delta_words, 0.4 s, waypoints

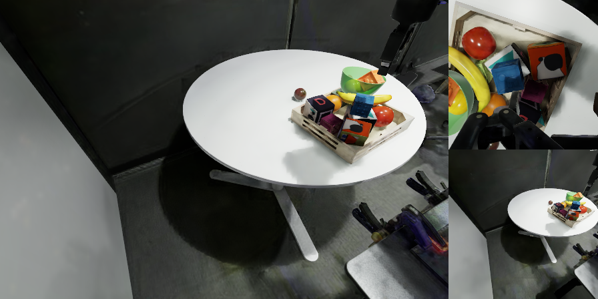R 404 297 558, 0 100 -2, -67 -1 -74, 80. Camera 571, -5 71 70, 100 8 0

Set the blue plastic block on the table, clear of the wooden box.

R right 36 down 103 away 65 ccw 13 open 1
